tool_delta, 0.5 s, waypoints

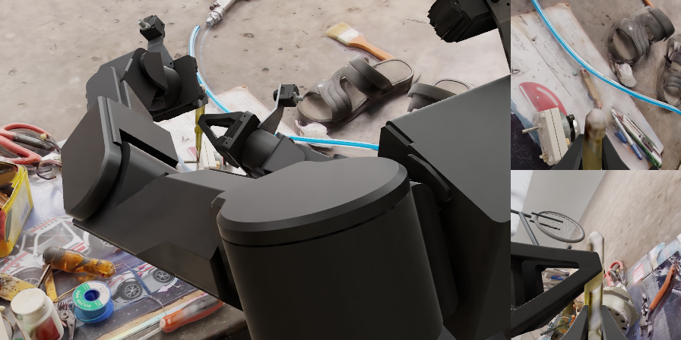R -72 797 994, -76 2 65, 34 86 38, 9. L -86 780 1029, 47 66 58, 86 -50 -12, 12. Camera 945, 0 67 75, 100 0 0

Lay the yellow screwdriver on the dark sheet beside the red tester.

R501500500500500500495 L500500501500500500495
